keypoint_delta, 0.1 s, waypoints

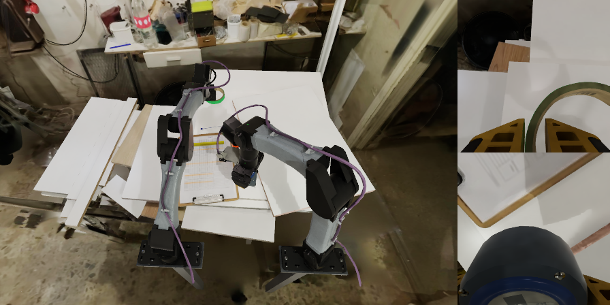R 66 746 410, 2 100 1, 46 -2 89, 68. L -99 754 826, 4 69 73, 100 -3 -3, 11. Camera 849, 0 83 56, 100 0 0

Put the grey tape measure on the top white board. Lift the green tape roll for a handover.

R524493500519500537481501464 L496490490513499495535498500
